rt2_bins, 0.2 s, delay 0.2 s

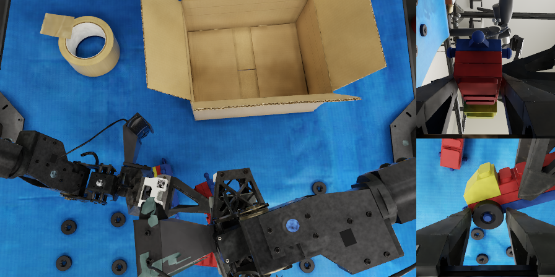R -160 -32 180, -2 6 -100, 99 12 -1, 27. L -126 4 151, -16 -99 -4, 0 -4 100, 31. Camera -135 11 681, 21 -2 -98, 1 -100 2

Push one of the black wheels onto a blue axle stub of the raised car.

0 129 128 127 128 128 128 169 128 128 128 128 128 128 167
